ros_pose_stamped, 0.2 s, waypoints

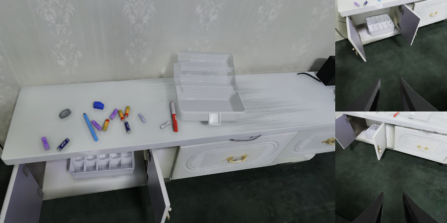R 507 -286 516, 77 28 -57, 34 -94 0, 29. L 563 372 467, 76 -33 -56, -41 -91 -1, 29. Base. Camera 639 150 1022, 64 -24 -73, -22 -97 12
right_pose: {position: {x: 0.5070, y: -0.2864, z: 0.5160}, orientation: {x: -0.874, y: -0.153, z: -0.455, w: 0.079}}
right_gripper: {position: 0.0290}
left_pose: {position: {x: 0.5631, y: 0.3717, z: 0.4673}, orientation: {x: 0.865, y: -0.185, z: 0.457, w: 0.094}}
left_gripper: {position: 0.0288}
base: {forward: 0.0000, left: 0.0000, turn_left: 0.000}

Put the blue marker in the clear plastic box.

right_gripper: {position: 0.0299}
left_pose: {position: {x: 0.5632, y: 0.3719, z: 0.4671}, orientation: {x: 0.865, y: -0.185, z: 0.457, w: 0.094}}
left_gripper: {position: 0.0294}
base: {forward: 0.0095, left: -0.0009, turn_left: 0.000}
